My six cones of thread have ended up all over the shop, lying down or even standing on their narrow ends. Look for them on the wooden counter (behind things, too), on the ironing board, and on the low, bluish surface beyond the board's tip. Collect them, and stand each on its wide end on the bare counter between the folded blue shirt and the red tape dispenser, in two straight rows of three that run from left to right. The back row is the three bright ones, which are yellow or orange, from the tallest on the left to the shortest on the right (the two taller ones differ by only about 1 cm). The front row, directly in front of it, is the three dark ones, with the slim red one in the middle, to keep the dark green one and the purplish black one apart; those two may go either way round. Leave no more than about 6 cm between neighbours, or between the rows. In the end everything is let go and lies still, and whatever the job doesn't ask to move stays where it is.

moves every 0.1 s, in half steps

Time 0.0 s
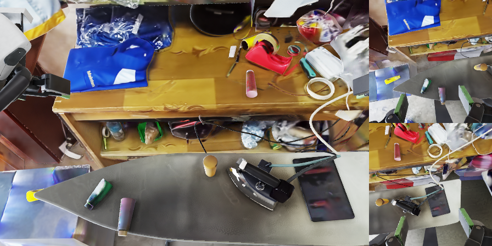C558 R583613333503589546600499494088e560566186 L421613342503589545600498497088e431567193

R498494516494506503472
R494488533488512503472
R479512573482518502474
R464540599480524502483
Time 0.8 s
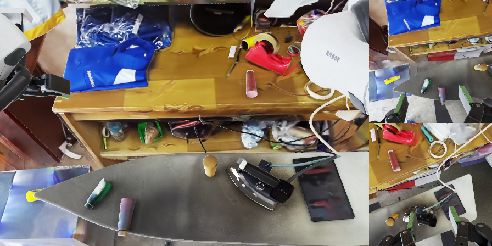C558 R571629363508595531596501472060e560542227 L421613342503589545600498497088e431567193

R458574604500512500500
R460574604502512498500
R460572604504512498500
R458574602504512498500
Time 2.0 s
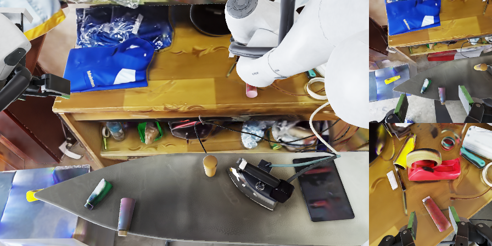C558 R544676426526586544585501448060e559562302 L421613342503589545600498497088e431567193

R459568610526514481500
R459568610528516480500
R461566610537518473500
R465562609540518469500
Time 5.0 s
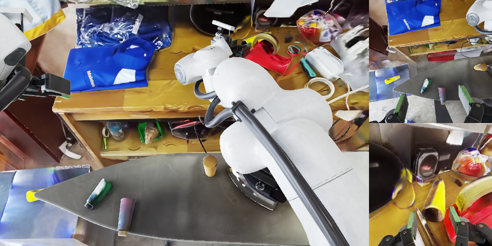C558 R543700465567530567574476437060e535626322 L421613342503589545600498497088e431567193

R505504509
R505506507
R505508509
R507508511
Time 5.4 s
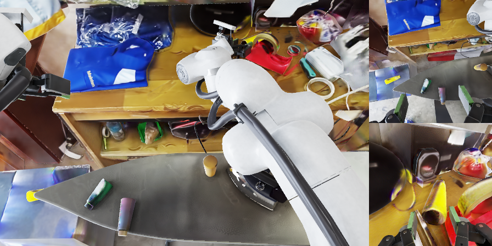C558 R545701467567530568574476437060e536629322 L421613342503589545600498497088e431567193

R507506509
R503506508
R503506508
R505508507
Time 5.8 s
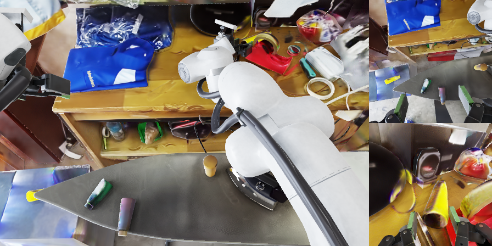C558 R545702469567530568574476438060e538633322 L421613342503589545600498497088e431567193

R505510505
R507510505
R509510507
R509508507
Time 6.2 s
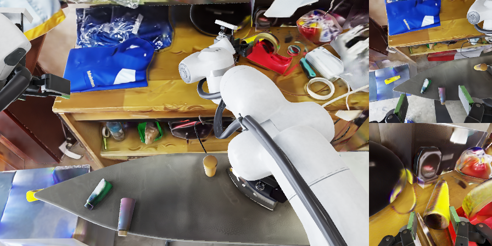C558 R546702470567530568574476438060e539636322 L421613342503589545600498497088e431567193

R500500500
R500500500
hold
hold
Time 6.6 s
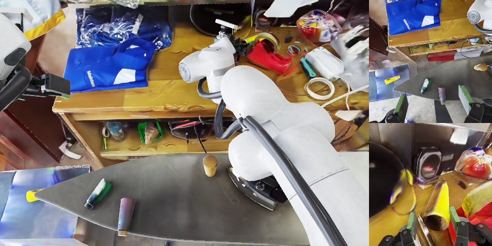C558 R546702470567530568574476437060e540637322 L421613342503589545600498497088e431567193

hold
hold
hold
hold
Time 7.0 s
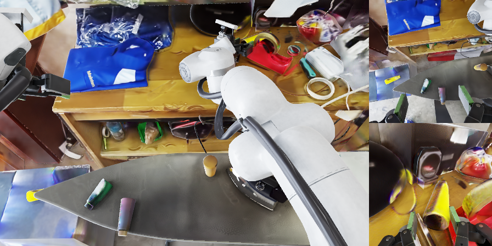C558 R546702470567530568574476438060e540637322 L421613342503589545600498497088e431567193

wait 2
R500500502496498499493
R500500502490496497493
R502502504492498499495
R506502503494498499500
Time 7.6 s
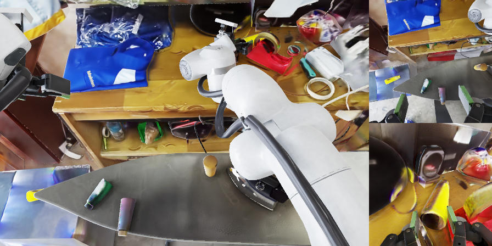C558 R546703470566533568575472440053e540637322 L421613342503589545600498497088e431567193

R506504503
R506504503
R506504501
R506504499
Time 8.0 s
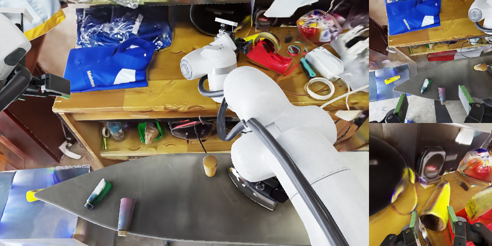C558 R546702471566533568575471441054e541639322 L421613342503589545600498497088e431567193

R506506497
R506506497
R506506497
R506504497
R506504497
R506506497
R506504497
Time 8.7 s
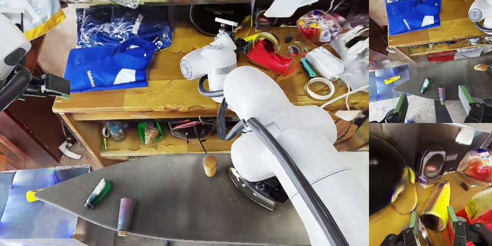C558 R546702471566533568575471441053e541639322 L421613342503589545600498497088e431567193

R506504497
R504504500491500505500e504488503
R502504500481498508500e507478507
R504502503483498508500
R504500503491498505500
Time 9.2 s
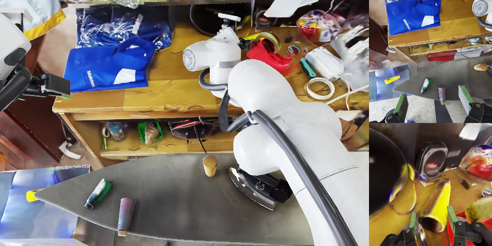C558 R547703471564542565577469444053e543636323 L421613342503589545600498497088e431567193

R500504500
R502504502
Re504512498
hold
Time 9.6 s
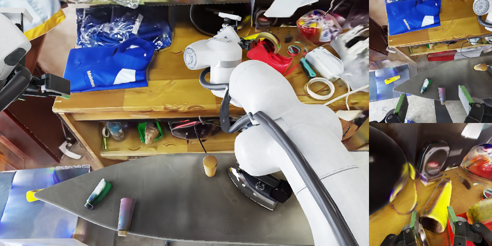C558 R547703472563543565578470445053e544638323 L421613342503589545600498497088e431567193

hold
hold
hold
R500502498498500500460
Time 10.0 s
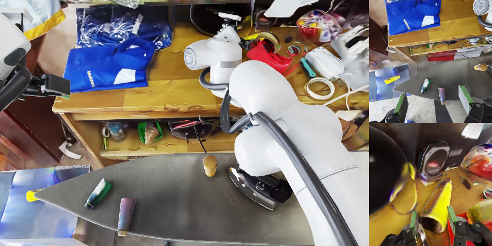C558 R547703472563543565578469445053e544638323 L421613342503589545600498497088e431567193

R500502498498500500460
R500502498500500500460
R500502498500500500460
R498502498500500500460
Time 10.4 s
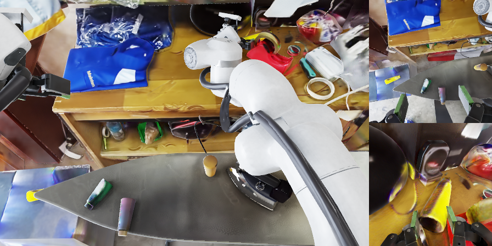C558 R547703472563544564578469445051e543637323 L421613342503589545600498497088e431567193

hold
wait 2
R498494500503500496490
R496486500507498493490
R490476497513496490490e478450503
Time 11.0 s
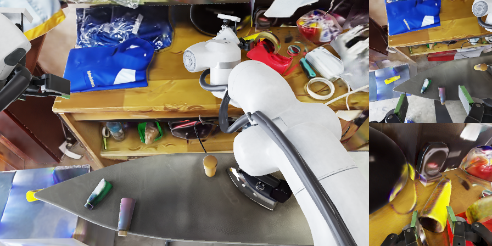C558 R547703471564540566577469445051e542635323 L421613342503589545600498497088e431567193

R483466494515494492490
R476460489516496498490
R472464483514498502490
R465466476515498508490
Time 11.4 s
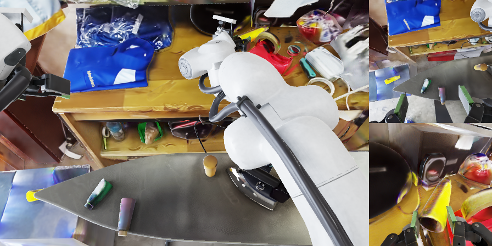C558 R542697468562533571578475443051e536622322 L421613342503589545600498497088e431567193

R458466473516498514490
R454468467516500516490
R453470465516502516490
R454478469514500514490
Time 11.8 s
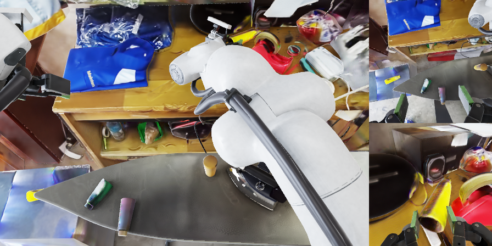C558 R532692462559533574580491440051e530610319 L421613342503589545600498497088e431567193

R456480473514500512490
R470484484509500509490
R478488489507502505490
R492490497
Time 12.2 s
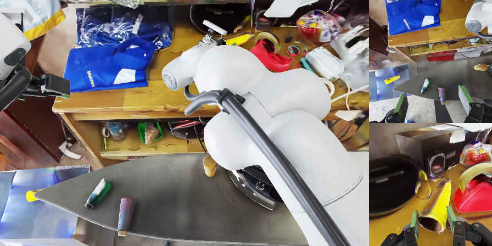C558 R527691458558532575579500439051e526606317 L421613342503589545600498497088e431567193

R496490500
R498492502
R498490502
R496490502
R496490502
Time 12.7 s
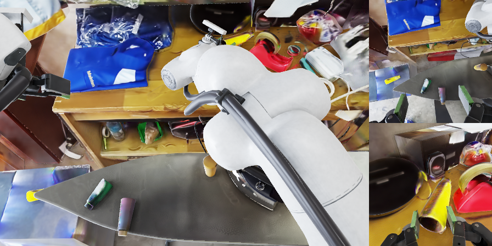C558 R527690458558532575579500439051e526606317 L421613342503589545600498497088e431567193

R498494502
hold
hold
R500494500 L500500500500500500478
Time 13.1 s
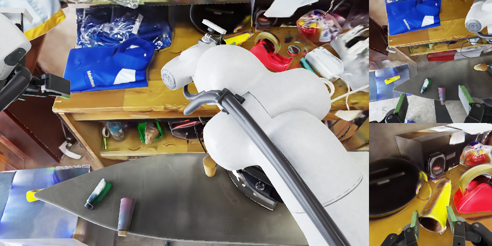C558 R527690458558532575579500439051e527605317 L421613342503589545600498497087e431567193

R500490500498500500490 L500500500500500500478
R496478499482496514490 L500500500500500500481
R493472495465494527490 L500500500500500500490
R493464493454484532490 L505488511494496503500
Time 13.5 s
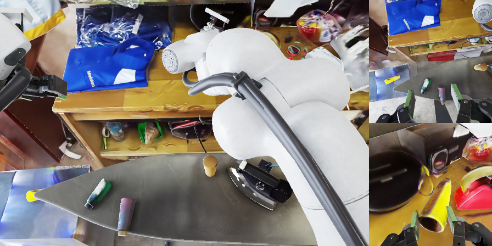C558 R525686458552546572581500441051e531598317 L421613342503589545600498497066e431567193

R492474485452476532490 L509478521488494503500
R479490478455464528490 L529504559474480503500
R479484480460458521490 L543538587464466498500
R479486478466456514490 L558566608461462497500
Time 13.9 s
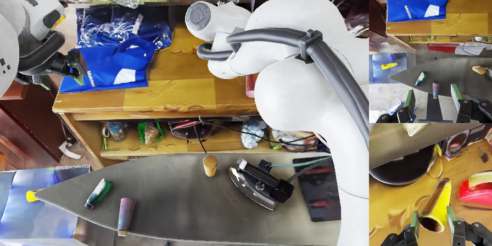C558 R522681454522577560594500466051e549585317 L428617354497596526599500515066e434550216

R479488476469456510490 L555560606467464494500
R479486474475452507490 L556558592469464494500
R481486474478450505490 L562560593471464492500
R484488472482446502490 L565562599472464489500
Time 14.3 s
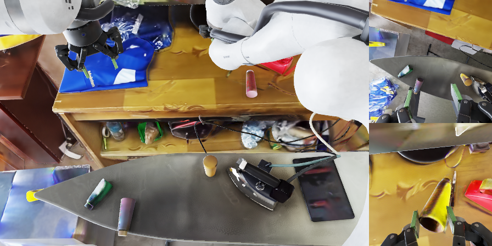C558 R517678449500587550600499502051e562581317 L441631374498600503591500541066e435540254

R486488471484444502490 L566560597474464487500
R490490467488440501490 L570554592474466485500
R494490467492438501490 L574552594476466485500
R498492464498438502490 L578550595478464485500
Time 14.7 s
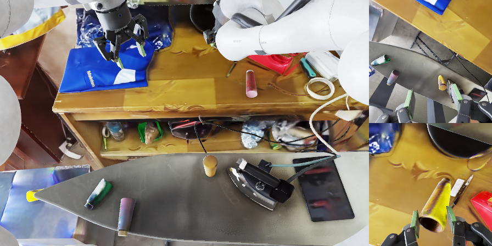C558 R516675442481590539589499545051e576581316 L455644393511599487577500564066e431547287

R499492462501438506490 L584550592480464484500
R503494461505438509490e575510487 L586544590482466482500
R507496461508438513490e579518486 L586542590484466482500
R507496461510440517490 L588542590486466482500
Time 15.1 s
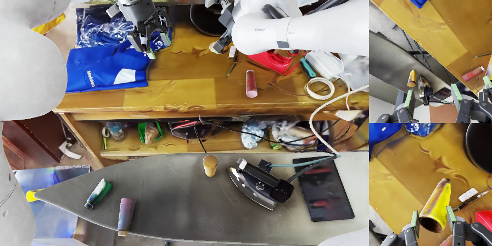C558 R516674434460587529559500581051e591584314 L473655412528594480558500582066e432562311

R507494461511442521490 L592542589488466481500
R512496464511444527490 L591544585492468483500
R508498465510446533490 L588546580492470487500
R502500469507450541490 L565540552497480494500
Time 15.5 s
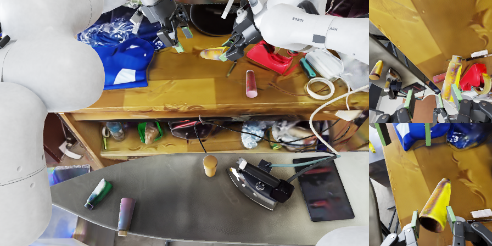C558 R518674425435575514522501598051e608599311 L492665428542589482538501592066e436580325

R501500478506454546490 L542534529500490500500
R494504487504464550490 L513514508
R489506491500472552490 L502502502
R488506499500484536490
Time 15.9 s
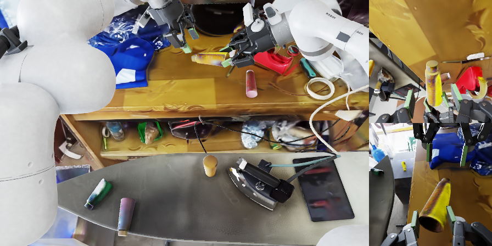C558 R516676421412547496496501600051e613620312 L495668430543589483535501594066e438585327

R493506505500494516490e481508512
R493496505e487474510
R499494504
R504502503
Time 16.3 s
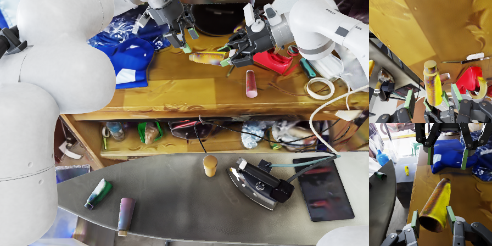C558 R515675422411545495494500600051e611620313 L495668431543589483535501594066e438585327

R504508501
hold
hold
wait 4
L510514497
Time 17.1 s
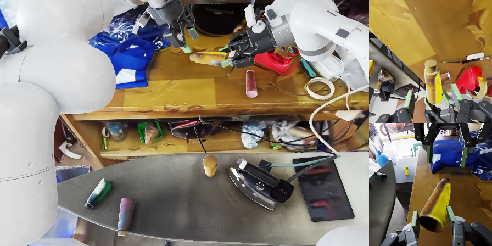C558 R515676422410544495495501600051e612621313 L495669430542589483535501594066e438585327

L518530496
L530550494500502498500
L532558496
L526548497
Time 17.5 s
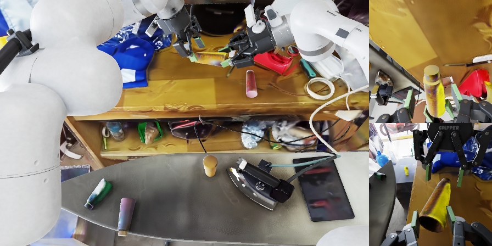C558 R515676422410544495495501600051e612621313 L500678429542589482536501593066e440588328

L520534498
L510518497
L506512499
L504504501
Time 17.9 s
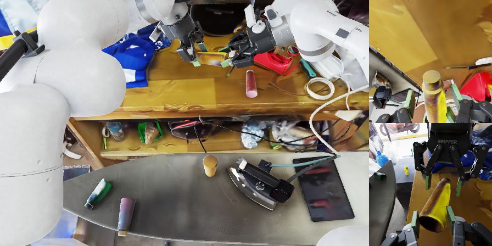C558 R515676422410544495495501600051e611621313 L502682428542589482536501593066e441589329

hold
hold
hold
hold
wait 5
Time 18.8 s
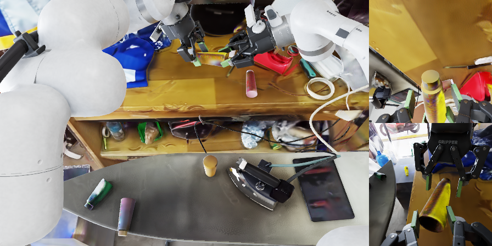C558 R515676422410544495495501600051e611621313 L503682428543589483536501593066e441589329

L500502500500500500460
L500502500500500500460
L500500500500500500460
L500498500500500500460
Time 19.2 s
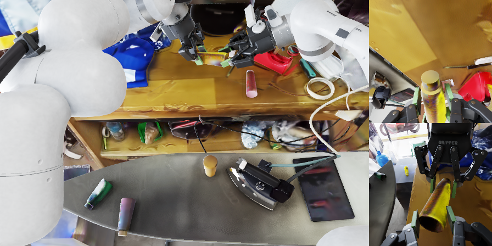C558 R515676422410544495495501600051e611621313 L503682428543589483536501593041e441589329

L498500500500500500460
L500500498500500500463
L500500498500500500463
L500500500500500500463
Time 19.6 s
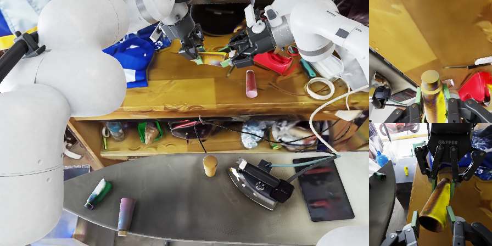C558 R515676422410544495495501600051e611621313 L503682428543589483536501593037e441589329

R500500498500500500520
R500500498500500500520
R504498500500500500520
R510498499500500500513e500478500
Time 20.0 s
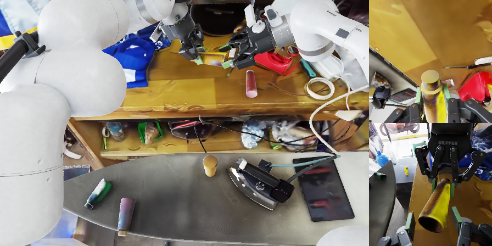C558 R516676422410544495495501600069e612620312 L503682428543589483536501593037e441589329

R526498499500510498500e516462486
R538496497499518494500
R559496487500534486500 L496496500502500502490
R577502474498546482500 L494494503502500504490
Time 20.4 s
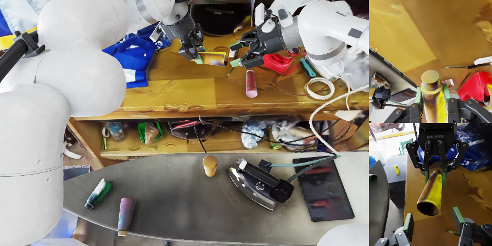C558 R526675422414549511513501599070e619611306 L502682429543589483536500593037e442588328

R596508460497556478500 L484490504511502527490
R601510451493558477500 L479488507518504548490
R607516451491558477500 L489482505523504560490
R607516451489556479500 L487490508523502558490
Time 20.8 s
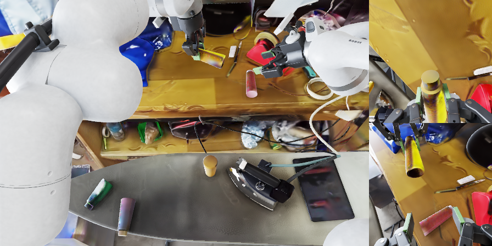C558 R548676414434563541553501585070e626590289 L499679430511599495539500592037e451583324

R612516448488558481500 L479502513525502557490
R618518445484558482500 L482500514525504557490
R618518443482556482500 L488498516527502559490
R616520445482556484500 L485502522527502559490
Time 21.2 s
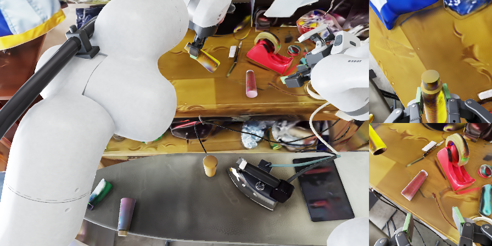C558 R572680403462575555583502555070e617569281 L496679432470594514542500591037e465585319

R616522445482554488500 L490508531527504557490
R612522446481552490500 L496506535527504557490
R586514461485538492500 L499502526529506557490
R559508475489526493500 L500500516529508557490
